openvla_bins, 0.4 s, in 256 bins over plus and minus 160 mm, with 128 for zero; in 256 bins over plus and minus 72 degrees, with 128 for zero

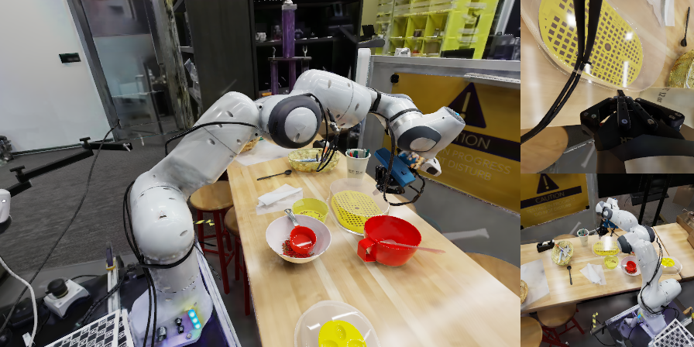R 420 67 924, -29 64 71, -38 -76 53, 0. Camera 551, -6 -88 -47

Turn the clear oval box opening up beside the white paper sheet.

113 126 133 128 124 126 1
